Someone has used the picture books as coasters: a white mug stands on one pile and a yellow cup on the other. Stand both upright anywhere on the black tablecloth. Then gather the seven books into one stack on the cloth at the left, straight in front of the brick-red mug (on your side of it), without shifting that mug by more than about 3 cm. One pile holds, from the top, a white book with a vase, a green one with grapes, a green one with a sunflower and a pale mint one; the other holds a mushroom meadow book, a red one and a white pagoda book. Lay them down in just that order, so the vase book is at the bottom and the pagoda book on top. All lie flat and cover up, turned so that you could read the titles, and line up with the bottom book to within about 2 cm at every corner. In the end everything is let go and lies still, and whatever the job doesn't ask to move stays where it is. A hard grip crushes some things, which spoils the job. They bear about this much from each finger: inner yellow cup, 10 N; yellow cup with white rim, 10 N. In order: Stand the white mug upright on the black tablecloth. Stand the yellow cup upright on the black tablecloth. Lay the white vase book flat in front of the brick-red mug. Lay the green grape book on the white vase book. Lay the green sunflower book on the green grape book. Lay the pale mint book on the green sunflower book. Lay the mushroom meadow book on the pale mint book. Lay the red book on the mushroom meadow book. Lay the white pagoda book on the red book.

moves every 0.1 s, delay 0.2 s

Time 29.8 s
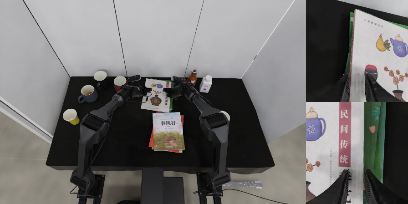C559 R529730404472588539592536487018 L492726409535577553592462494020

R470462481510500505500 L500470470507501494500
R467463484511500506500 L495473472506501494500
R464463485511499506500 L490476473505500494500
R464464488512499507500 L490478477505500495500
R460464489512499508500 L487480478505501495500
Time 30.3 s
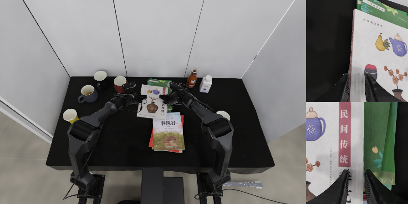C559 R523727389472588538593534489018 L485723393537577552591460495020

R457464490512500508500 L484482478504501495500
R458464493511500508500 L484483480504502495500
R454464494511499509500 L482483481504502494500
R449464494511499510500 L480484480504503493500
R450464496511499510500 L482484483503503494500
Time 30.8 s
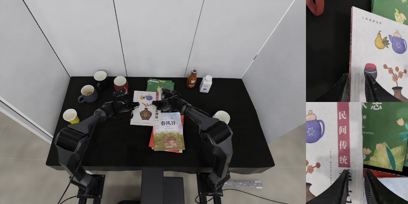C559 R514727381472588538594534491018 L476724383538577551590457496020

R447464497510499510500 L481484486504503494500
R443465499509498510500 L479484487503503493500
R446467499508498510500 L482484486503505493500
R444469498508498510500 L481486488503505493500
R442471498508498510500 L480487489503506492500
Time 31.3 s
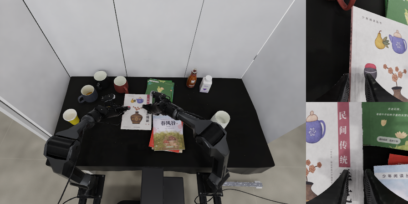C559 R499725375471587540594534494018 L461724376541575553588453498020

R444472499507498510500 L483488490503506492500
R444475500507498510500 L482491492504505493500
R443478502507498510500 L481494494505506493500
R445478502507498510500 L484495495505506493500
R448480502506498510500 L486498497504506493500
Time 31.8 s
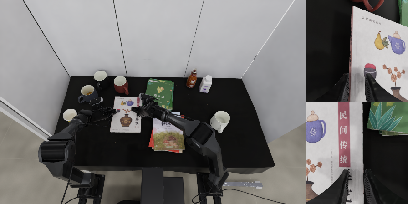C559 R484728372470587539594535495018 L446726373543573554587450498020

R452480503506498510500 L489501498503506494500
R455478504507498510500 L492501498503506494500
R459476504507499510500 L496499498503506494500
R466472504507499510500 L503495498503506494500
R472471504506499510500 L509497498503506494500
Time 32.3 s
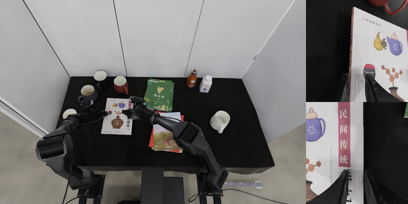C559 R471733371470587539594534496018 L434731372544571556586449497020

R477471504506499510500 L514498499503506494500
R478471505507499511500 L516499499503506495500
R478471505507499511500 L516498499503505495500
R478471505507498511500 L515498499503505495500
R477472505507498511500 L515498499503505496500
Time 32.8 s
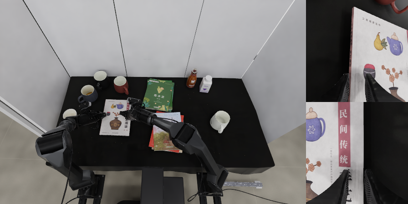C559 R469736371471588539594533496018 L431734372545570556585448497020

R477472505507498512500 L514499500503505496500
R476470505507498512500 L514496500503505496500
R476468505508498512500 L514494500503505496500
R476466506508499512500 L514491500503505496500
R476466506507499512500 L514490500503505496500
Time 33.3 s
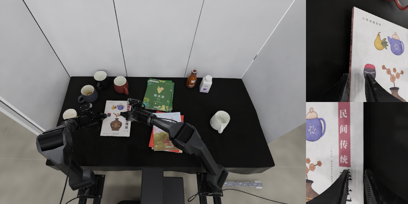C559 R470738370472588538595532496018 L432737372546569556585447496020

R476466505507498512500 L514490499502505496500
R476466505507498512500 L514490499502505496500
R477467505507498512500 L514490499502505496500
R478467505507498512500 L514490499502505496500
R478467505507498511500 L514491499502505496500
R478467505506498511500 L514491499502505496500
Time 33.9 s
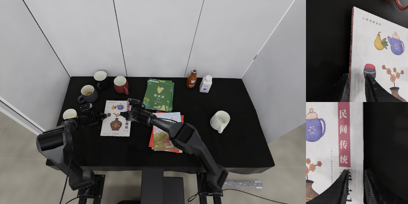C559 R469738371471588539594533496018 L432737372545569556585447496020

R478468504506499511500 L514490499503505496500
R478469504507498511500 L515495499503505496500
R479471504507498511500 L515499499503505496500
R480477504506498510500 L513504499502505497500
R482482504505499509500 L512506499502504498500
R485483504505499508500 L508504499501503499500
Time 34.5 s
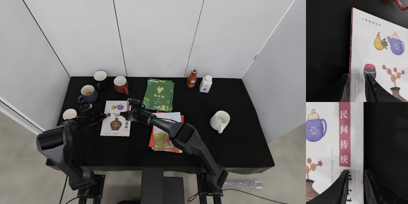C559 R469738371471587539594533496018 L431738373545569557585447496020

R489484504504500506500 L505502500501502499500
R494486503504500504500 L503502499500500500500
R499488501503500502500 L501503498499499501500
R503489500 L499503498499498502500
R506487501502501501500 L495503498498498503500
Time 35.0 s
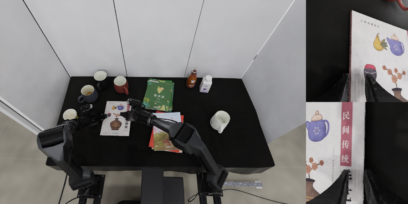C559 R469739371471587540594534496018 L431740373545568558585448495020

R508485503 L492500498498499503500
R510485504 L490497498498499503500
R510485505 L489491498499499503500
R508484506502501501500 L488484500500498503500
R519482509503502501500 L502482503501498504500
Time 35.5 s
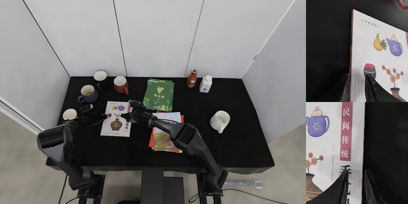C559 R471739369471587540594533496018 L432740372545569557585447496020

R532481511503502500500 L516482506502499505500
R542481513502502500500 L528483509503499506500
R547481516503502500500 L533484511503499506500
R547481515503502500500 L533484513503498506500
R533484512502502500500 L520486513503496504500
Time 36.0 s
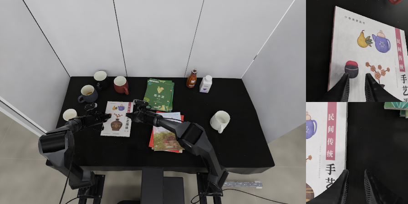C559 R480736369472587540595532496018 L440736372544571554587450494020

R533484512 L520484516504496504500
R537484513502502500500 L524482519504497505500
R544483515502503500500 L531481522504497505500
R533485514502503500500 L520483519504497504500
R533485515502502500500 L520485520504497505500
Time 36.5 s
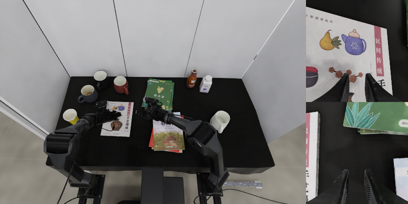C559 R494733372474588541595530495018 L454734374541574554589454494020

R536485517502502500500 L523487523504498505500
R542484520502502499500 L530486527504498506500
R532486517502502500500 L519487523505498505500
R531486518502502499500 L519485526505497504500
R534487520502503499500 L522484530506498504500
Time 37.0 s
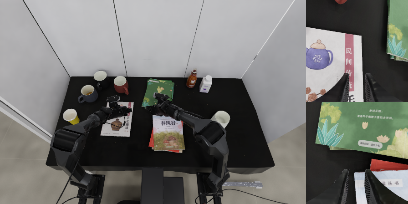C559 R507731377477588541596529493018 L467731379539576553591459492020

R540487523501503498500 L528482536506498504500
R532487518501503499500 L520483530507498503500
R530487521 L519483531506498503500
R529485526502502499500 L522484534505499503500
R533485532502502498500 L527483539505500503500
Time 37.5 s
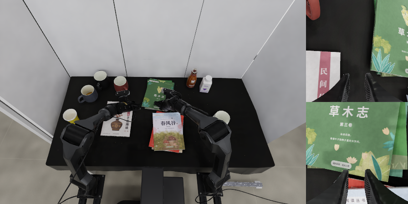C559 R519730384479588542596527491018 L477730387534577553593465491020

R527489524501503498500 L519484530505500502500
R526493525500503498500 L517484532505500502500
R525493529500503498500 L517484538505500503500
R526492534500502498500 L519484543506500503500
R523493527 L514484535505500502500
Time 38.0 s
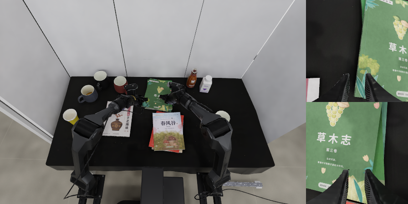C559 R527727394481588544596525490018 L486729398531579553595470490020

R519493524500502498500 L510485531505500501500
R515494522 L507485529505500501500
R513493521 L506484528505500501500
R513493518 L504484526505500501500
R513493515500502499500 L503484523505500501500
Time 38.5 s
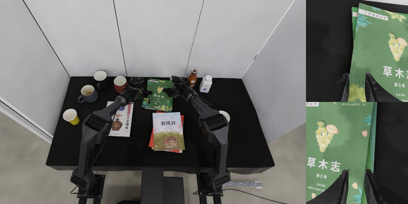C559 R532727404484589543597523489018 L492730409528580553596474488020

R512493513 L501484520505500500500
R511493512 L500484519506500500500
R511493511 L500484519506500500500
R511493511 L500484519506500500500
R511493510500502499500 L500484519505500500500
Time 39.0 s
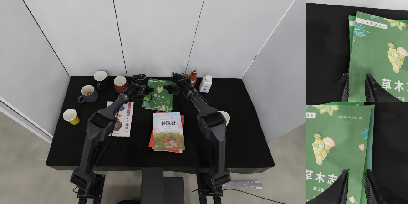C559 R534728410485589543597522488018 L494730414527581553596476488020

R510493508 L498483516505500500500
R510493505 L497483513505499500500
R510493503 L496483511506499499500
R510492503 L496483511506499499500
R510492503 L497483511506499498500
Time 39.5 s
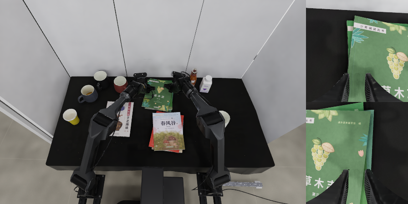C559 R534728412485589543597522488018 L495730416526581553597478487020

R509492503 L497483511506499498500
R508493503 L497484510505499498500
R505494502 L499485508505499498500
R502496501 L499488506504499499500
R501496500 L499492504
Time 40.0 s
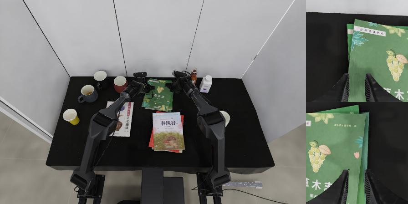C559 R536727412486589543597522486018 L495729418526580554597478486020

R500497500 L500496502
R500497500
hold
hold
hold
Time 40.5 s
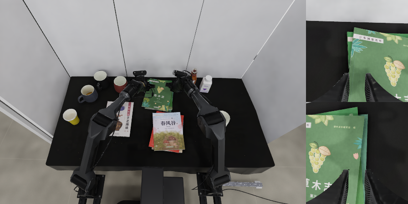C559 R536726413486589543597522486018 L495726419526578557597478486020

hold
R495511494500506501500 L497511501499506500500
R490522487500511501500 L494522502499511500500
R491526489500510501500 L494527502499510500500
R491524494501505501500 L497530499498506501500
R494518500 L500529497498502501500
R497517501 L503527496
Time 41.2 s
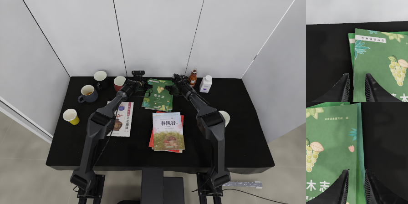C559 R535731409490589544595521477018 L492728421530577556595478479020

R497517500 L503523496
R498518499 L503521496
R498518498498500500500 L503522494497502501500
R499519497 L502524492496502501500
R497518496497500499500 L502524491495502501500
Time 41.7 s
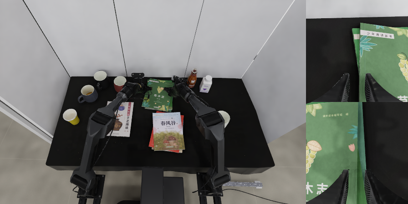C559 R535734409490588546595522477018 L492734421530577556595478478020

R496518496497500499500 L503524490494501502500
R493514498 L508519490495501501500
R491510499498500501500 L512515490496501500500
R489507500 L514512490496501500500
R490507499 L512511491497501500500
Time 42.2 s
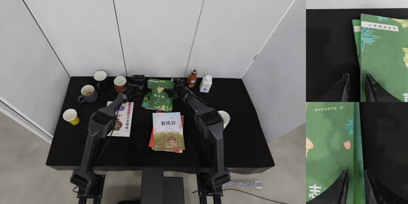C559 R535738409491589544595521476018 L492738420531578554595478478020

R489505499499500502500 L511510492497501500500
R489504499500500503500 L510508492497501500500
R488503500501500504500 L510508492
R487502501501500504500 L511507492497501499500
R488502501501500503500 L510508492497502500500
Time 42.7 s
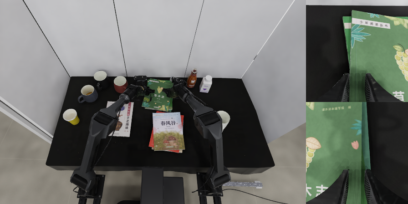C559 R533738410490589544595522477018 L496738419532578554595476478020

R490503500 L509508492497502500500
R490503500 L509508492498502500500
R490503500 L509508492497502500500
R490503500 L509508492497502500500
R490503500 L509508492
R490503500 L509508492
R491503500 L509508493
R491502500 L508507493
R491502500 L508507493
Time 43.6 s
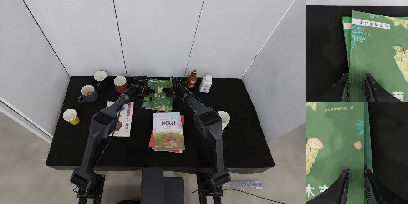C559 R532737410489589545594523476018 L496738419532578554595476478020

R491502500 L508507493
R488495503503499505500 L512498493499501496500
R484488505506499509500 L516489494499501492500
R483480505507499512500 L519478492498502489500
R481471505508498514500 L521467490498502487500
R481463498508497513500 L519458482498502487500
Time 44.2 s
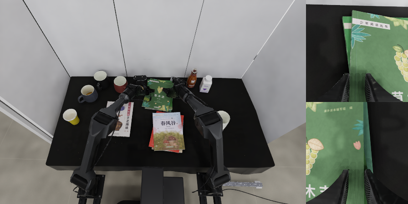C559 R532737410487588545593526475018 L496738419534578552594473479020

R480456492508497512500 L518452476498502488500
R477458481507496509500 L513458464499502491500
R474463473506495506500 L508468456499501493500
R474470472505495504500 L506477457499500495500
R471475471505495504500 L502483458500500496500
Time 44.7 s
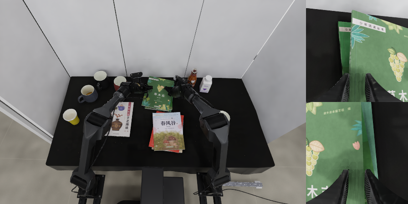C559 R532729406478585548590537476018 L495726413542575551590461482020

R469478471505495504500 L499486457501500497500
R469480474505495504500 L498489461501500497500
R466481476506495504500 L495491462501500496500
R463482476506495504500 L491493462500500496500
R463482479506495504500 L490494465500500497500
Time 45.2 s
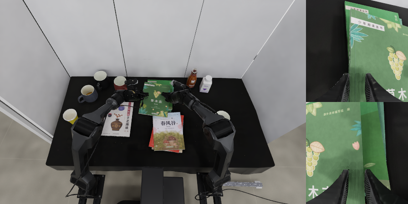C559 R526725393475585546591537480018 L489723398542575550590459486020

R459482480506495505500 L487494467500500497500
R455482481506495506500 L484495467500501496500
R455482484506495506500 L485496469499502496500
R451483484506495506500 L482497470499502495500
R447483484506495506500 L480497470499502495500
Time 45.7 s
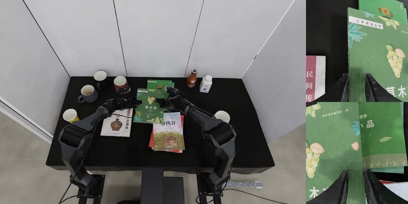C559 R517724383474585545592537485018 L480723386543575551589456489020

R448483486506495507500 L482496473499503495500
R445483488506494507500 L480496476500503494500
R442485490505494507500 L479495476500504493500
R445486491504494506500 L482496477499504493500
R445488491503494505500 L482497478499505493500
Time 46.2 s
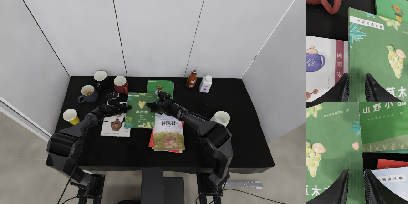C559 R504723376471584545592538489018 L466724378543573553588454492020

R443490491503494505500 L480498479499505492500
R446491491503495505500 L483497480499506492500
R446494492503495505500 L483500482499506492500
R445496494503495505500 L482502484500506492500
R449497495503495505500 L485503485500507492500
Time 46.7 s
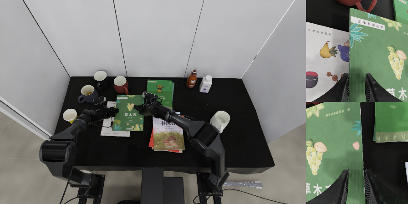C559 R487724373468584544592539493018 L450725374542571556588452496020

R451499495503496505500 L487505487500507492500
R455500495503496504500 L491507488500507492500
R459500496503496504500 L495507488499507491500
R463498496502496504500 L499506488499507491500
R471494496502496504500 L507502488499507492500
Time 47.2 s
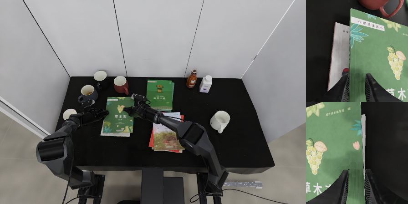C559 R473728372466584543592539495018 L435729373542570558587451497020

R478495496503497504500 L514504489500507492500
R483495497503497504500 L519506490500507492500
R484496497503497504500 L520508490500507492500
R484495497503497505500 L520507490499507492500
R483494497503497505500 L519506490500507493500
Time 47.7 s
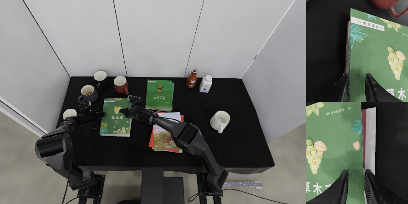C559 R469731372467584542592538496018 L431732373542569558587450496020

R483494497504497506500 L519505490500507493500
R483496497504497506500 L519505490500507493500
R483494497504497506500 L519503490500506493500
R483492498504497505500 L519500490500506493500
R483490498503496505500 L519498490500506493500
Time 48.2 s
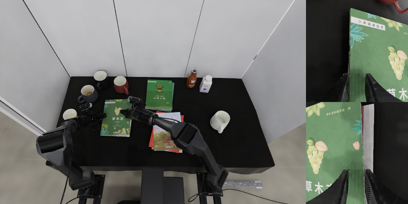C559 R469733372467585542592538495018 L431736373543569558587450496020

R483490497503496505500 L518498490499507493500
R483489498503496506500 L518498490499507493500
R483489498504497506500 L519497491500507493500
R483489498504497506500 L518496491500507493500
R483489498504497506500 L519496491500507493500
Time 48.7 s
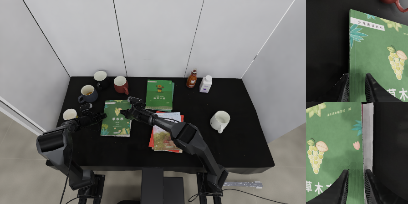C559 R469734372468585542592538495018 L431737373543569558586450496020

R483489498503496505500 L519496491500507493500
R485495495503496505500 L521498491500507493500
R486502492504496505500 L523501490500507493500
R488507492503497504500 L521505491500506494500
R489508493503497504500 L518508491500505495500
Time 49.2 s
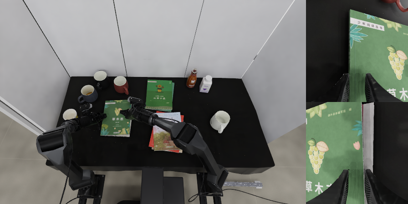C559 R469735372467585542592538496018 L431737372543569558586450496020

R490503496502498503500 L514508492499504496500
R493500497502498501500 L510508491498503497500
R497501498501498499500 L506507492498502498500
R500502499500498498500 L502506494497501499500
R503502500500499497500 L499505495497500499500
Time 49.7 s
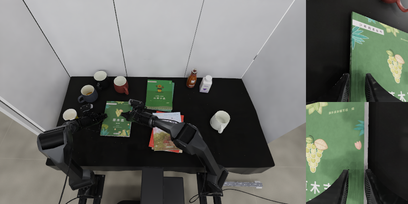C559 R470738371467584543592538495019 L432739373542568560586450496020

R506502500500499496500 L495503497497499500500
R508499500500500496500 L492499498
R511496501500500496500 L489496498
R512489501500500496500 L489488498
R513481502500500497500 L490480498
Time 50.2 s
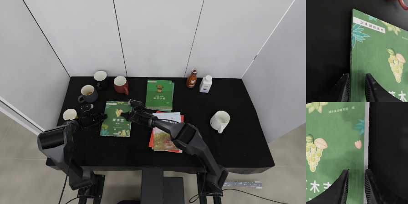C559 R469739370468585542593537496019 L432739373543569558586450497020

R525483504500500496500 L505480499500500501500
R537486506499500496500 L520484499
R547492508499500495500 L531489500500500503500
R553495511499501495500 L535491502500500504500
R553495511500501496500 L535491504499498504500
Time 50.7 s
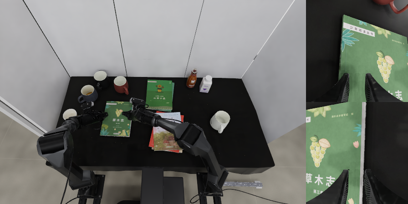C559 R474732370468585542593536497018 L436734373543570557587450496020

R537496509501500497500 L520493504499497503500
R536495510501500497500 L519492507500497503500
R540495511500500496500 L523492510501498505500
R548495513500500496500 L531491512501499505500
R537496511500501497500 L519494509500499504500
